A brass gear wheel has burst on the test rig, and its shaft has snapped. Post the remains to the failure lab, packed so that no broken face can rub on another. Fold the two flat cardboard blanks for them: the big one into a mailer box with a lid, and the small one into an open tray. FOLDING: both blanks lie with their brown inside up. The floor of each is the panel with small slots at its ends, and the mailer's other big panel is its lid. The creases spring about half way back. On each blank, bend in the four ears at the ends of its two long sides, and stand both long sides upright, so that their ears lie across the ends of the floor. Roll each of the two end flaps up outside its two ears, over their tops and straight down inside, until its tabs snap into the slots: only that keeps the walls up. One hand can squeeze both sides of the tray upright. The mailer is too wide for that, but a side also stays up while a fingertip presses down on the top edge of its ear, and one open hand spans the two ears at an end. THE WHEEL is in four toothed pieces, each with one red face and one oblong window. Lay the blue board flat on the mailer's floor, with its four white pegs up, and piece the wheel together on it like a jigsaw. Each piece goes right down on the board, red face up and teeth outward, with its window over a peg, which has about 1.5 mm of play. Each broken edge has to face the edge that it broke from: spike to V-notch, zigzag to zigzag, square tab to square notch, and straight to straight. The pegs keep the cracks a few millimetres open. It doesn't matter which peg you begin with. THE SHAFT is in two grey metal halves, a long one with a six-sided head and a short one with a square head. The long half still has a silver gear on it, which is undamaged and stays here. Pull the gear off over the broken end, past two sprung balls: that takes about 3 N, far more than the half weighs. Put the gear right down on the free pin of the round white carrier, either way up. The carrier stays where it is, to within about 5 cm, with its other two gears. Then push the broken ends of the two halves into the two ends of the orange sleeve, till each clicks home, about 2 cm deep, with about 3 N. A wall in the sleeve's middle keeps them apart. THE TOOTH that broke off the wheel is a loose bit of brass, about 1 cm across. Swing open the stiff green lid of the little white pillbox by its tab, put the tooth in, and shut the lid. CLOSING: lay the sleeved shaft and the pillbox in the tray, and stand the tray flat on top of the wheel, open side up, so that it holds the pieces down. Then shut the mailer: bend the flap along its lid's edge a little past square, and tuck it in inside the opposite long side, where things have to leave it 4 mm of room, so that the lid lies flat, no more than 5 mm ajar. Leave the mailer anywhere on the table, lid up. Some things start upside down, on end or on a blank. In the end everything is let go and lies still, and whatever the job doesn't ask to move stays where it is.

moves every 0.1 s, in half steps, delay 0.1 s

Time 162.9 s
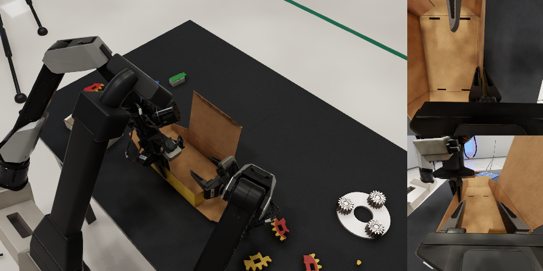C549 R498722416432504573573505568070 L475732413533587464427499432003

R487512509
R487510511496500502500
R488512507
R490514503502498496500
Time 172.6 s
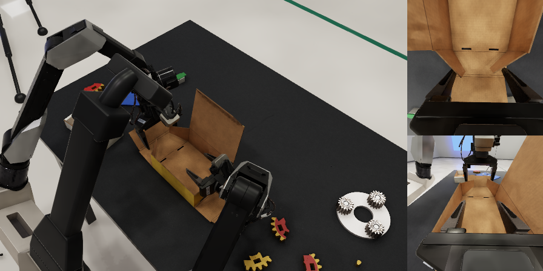C549 R495723419431505572572498569070 L470730445524594475427501432097

hold
L502500498500500500460
L504500496500500500460
L506500494500500500460
L508500493500500500460
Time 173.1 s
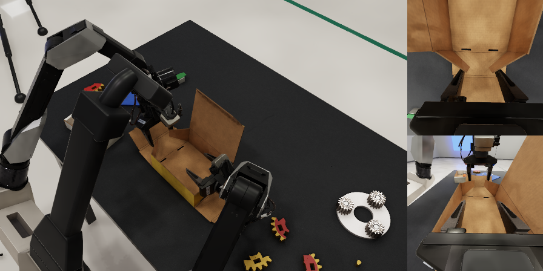C549 R495723419431505572572498569070 L470730444524594475427501432058

L508500495500500500469
L508500495500500500485
L508498497
L508498495
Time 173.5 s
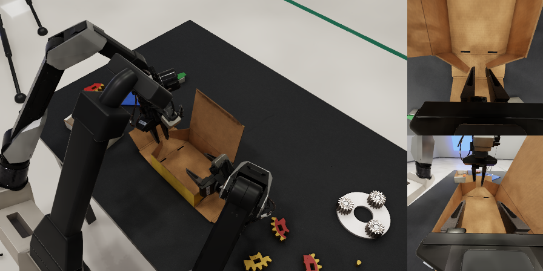C549 R495723419431505572572498569070 L471730443524594475427500432021

L510498495
L510500495
L506500498
hold
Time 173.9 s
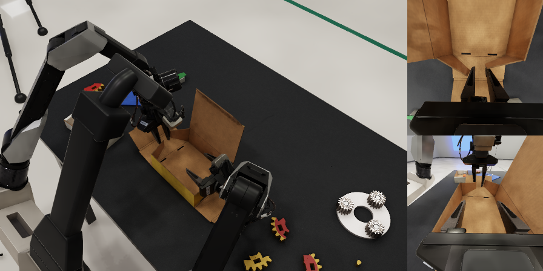C549 R495723419431505572572498569070 L472730442524594475427500432021

hold
hold
L498478504492486501480
L497456508484472501480
L495444514484468499493
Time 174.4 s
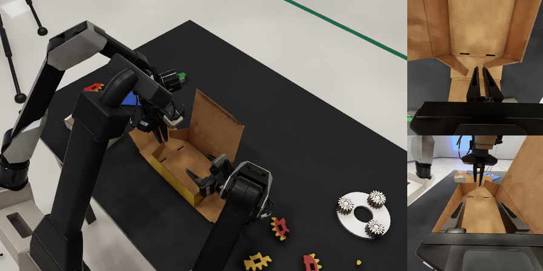C549 R495723419431505572572498569070 L471728442524593472432496427004

L493444519486466499500
L486462521484466499500
L482478525484466501500
L474492528486466503500
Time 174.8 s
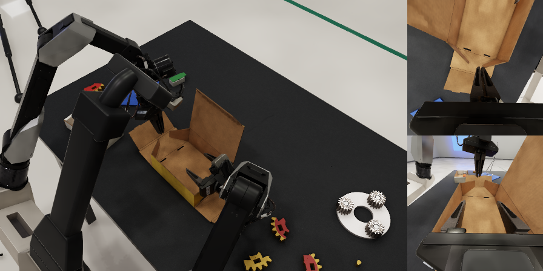C549 R495723419431505572572498569070 L470720444530590468451485414000

L474498528486468503500
L472500528486466505500
L472500528486466505500
L472500526486466503500
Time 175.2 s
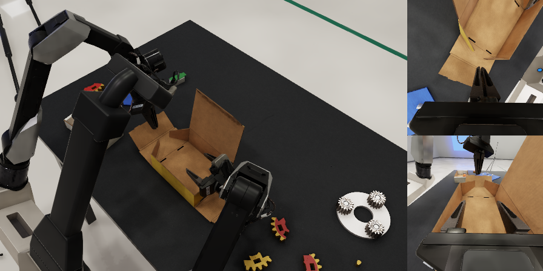C549 R495723419431505572572498569070 L465720449535587466474474407000

L472500526486466503500
L472500526484466503500
L472500528484466503500
L472502528486466505500
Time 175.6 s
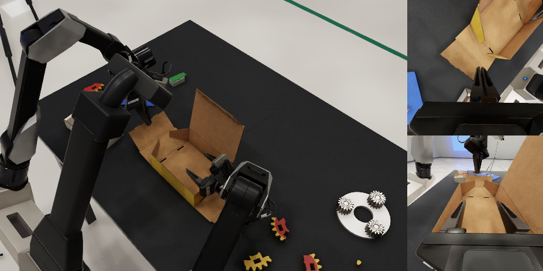C549 R495723419431505572572498569070 L460720454541584465498462407000

L472500526486466505500
L474502526486466503500
L474504526486466503500
L477516520480470504500
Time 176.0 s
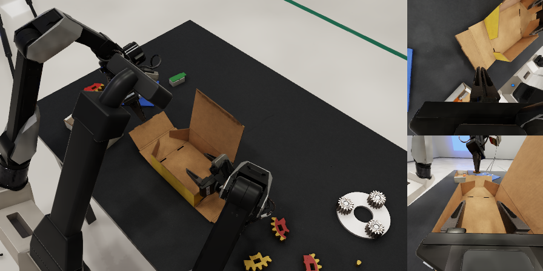C549 R495723419431505572572498569070 L456721458546582466521453414000

L483526515476472504500
L487542511474474504500
L490552507472474504500
L509552483478482506500
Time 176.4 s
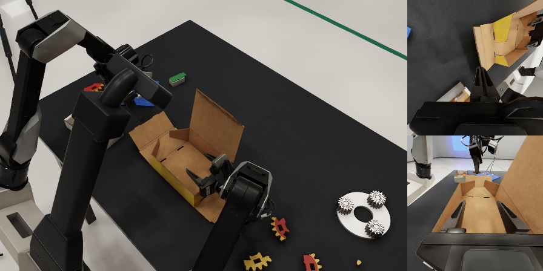C549 R495723419431505572572498569070 L454724461552577464535442427000

L527548464486490505500
L531536458492498501500
L527516464494502496500
L526500466494502496500
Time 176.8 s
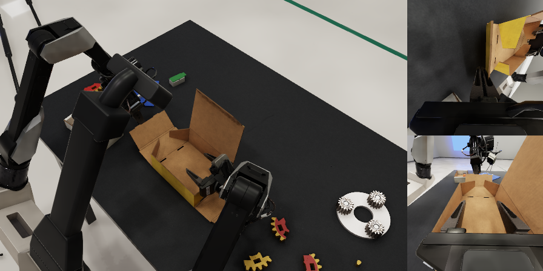C549 R495723419431505572572498569070 L458733456554574460543435438000

L528498468498502496500
L528502468502502494500
L526502468506502494500
L526502466508500493500
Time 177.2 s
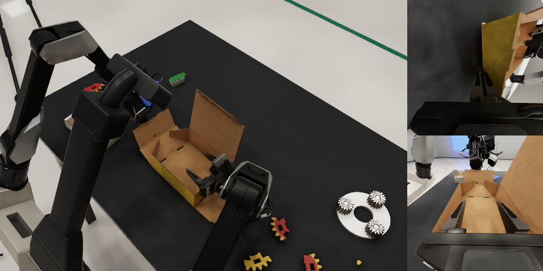C549 R495723419431505572572498569070 L464733450556572460541433438000

L526490466513500489500
L524478468517502485500
L524470470513502487500
L524468470507502489500
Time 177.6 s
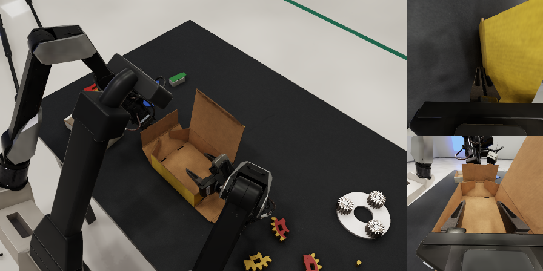C549 R495723419431505572572498569070 L469732445561573468538438432000

L516478479503502492500
L507486489
L502494496
L502494496
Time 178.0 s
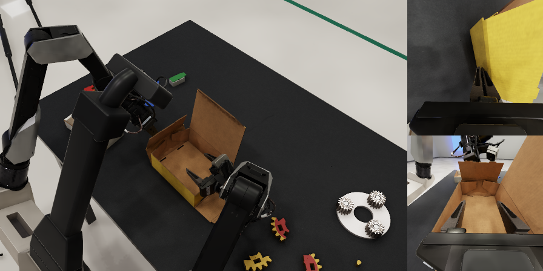C549 R495723419431505572572498569070 L471729442563572470536438430000

L502494496
L502494496
L502496496
L502496498
hold
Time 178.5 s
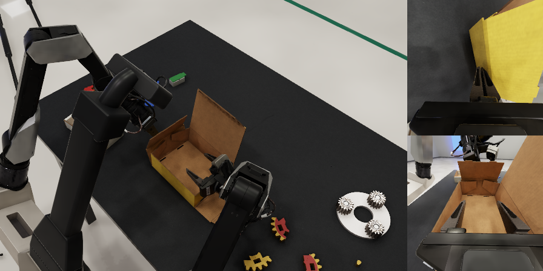C549 R496723419431505572572498569070 L471729442563571469536438430000

hold
hold
hold
L488490503498502498540
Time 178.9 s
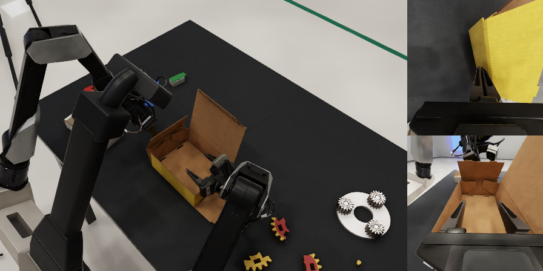C549 R496723419431505572572498569070 L471729441563571469535438430000

L477480508496504496540
L477470514498500498540
L485464513500498500524
L504478498502498498510
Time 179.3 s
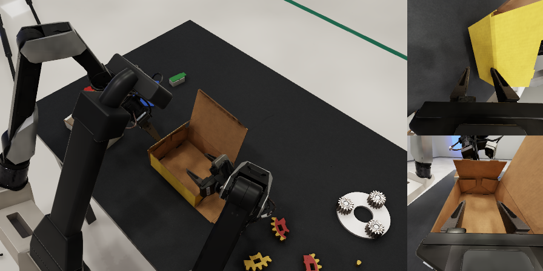C549 R496723419431505572572497569070 L468725441563569465533435432048

L523494486
L526510476504498504500
L524520474505498508500
L526522476509496509500
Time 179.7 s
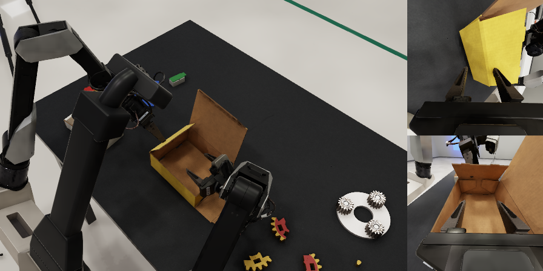C549 R496723419431505572572497569070 L471722439565568467533435431054

L526522474511494513500
L522522478517492519500
L517522485522490522500
L511522491524490524500
